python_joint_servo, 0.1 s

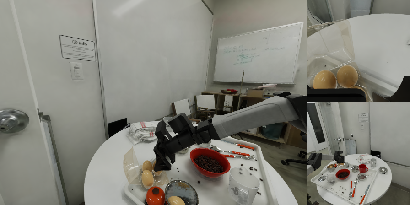R joints 15 171 139 -6 -10 -11, 657 201 56, 71 37 -60, 49 -87 4, 57. Camera 408 533 426, 62 -75 -24, -77 -64 1
arm.servo_j([0.266, 2.980, 2.427, -0.102, -0.174, -0.184])
arm.gripper.move(0.057)

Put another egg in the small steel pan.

arm.servo_j([0.266, 2.972, 2.390, -0.070, -0.172, -0.183])
